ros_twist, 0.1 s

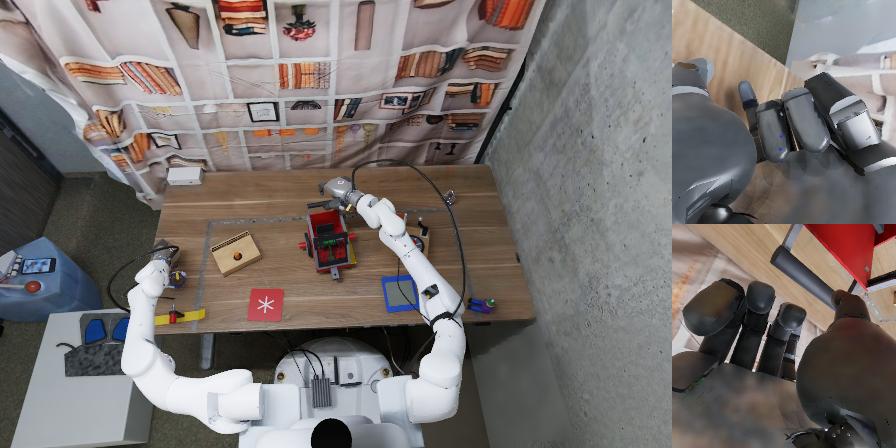R 719 13 221, 19 31 -93, -95 -16 -25, 38, tips -52 -135 240, -49 -184 239, -11 -127 173, 11 -126 167, 23 -134 140. L 574 653 38, 9 77 -63, 99 -12 0, 29, tips -73 145 220, -71 184 221, -32 149 128, -13 151 125, 2 166 111. Camera -94 9 1419, 51 -2 -86, -4 -100 0

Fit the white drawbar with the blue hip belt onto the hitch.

right_twist: {linear: {x: 0.000, y: 0.000, z: 0.000}, angular: {x: 0.00, y: 0.00, z: 0.00}}
right_gripper: {position: 0.041}
right_thumb: {thumb_x: 0.000, thumb_y: 0.000, thumb_z: 0.000}
right_index: {index_x: 0.000, index_y: 0.000, index_z: 0.000}
right_middle: {middle_x: 0.000, middle_y: 0.000, middle_z: 0.000}
right_ring: {ring_x: 0.000, ring_y: 0.000, ring_z: 0.000}
right_little: {little_x: 0.000, little_y: 0.000, little_z: 0.000}
left_twist: {linear: {x: -0.184, y: 0.034, z: 0.129}, angular: {x: -0.32, y: 0.04, z: 0.05}}
left_gripper: {position: 0.032}
left_thumb: {thumb_x: 0.000, thumb_y: 0.000, thumb_z: 0.000}
left_index: {index_x: 0.000, index_y: 0.000, index_z: 0.000}
left_middle: {middle_x: 0.000, middle_y: 0.000, middle_z: 0.000}
left_ring: {ring_x: 0.000, ring_y: 0.000, ring_z: 0.000}
left_little: {little_x: 0.000, little_y: 0.000, little_z: 0.000}
